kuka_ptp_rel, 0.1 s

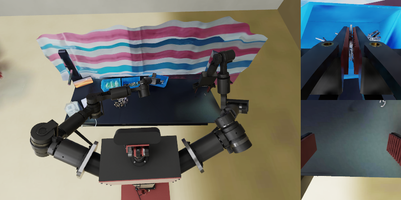R joints -69 60 125 -111 45 143 16, 439 -434 143, -1 0 -100, 1 -100 0, 86. L joints 13 104 -22 -39 -36 51 -69, 621 -140 41, 54 -34 -77, -34 -92 17, 4. Camera -195 -32 1288, 45 -3 -89, -4 -100 1

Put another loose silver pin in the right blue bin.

L: GRIP(0.0)
